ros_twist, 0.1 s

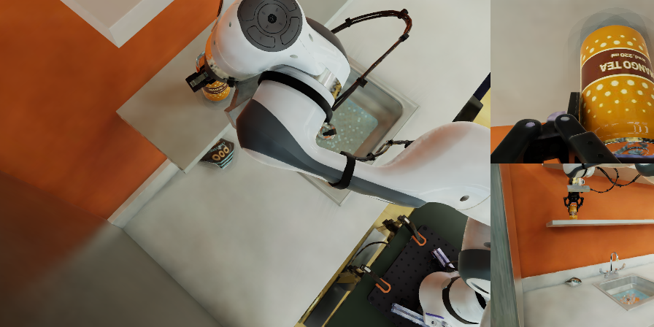R 760 105 583, 44 -9 -90, 18 98 -1, 58. Camera 450 356 1224, 21 -23 -95, -75 -66 0

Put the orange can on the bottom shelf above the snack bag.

twist: {linear: {x: 0.004, y: 0.002, z: -0.030}, angular: {x: 0.00, y: 0.00, z: 0.00}}
gripper: {position: 0.018}
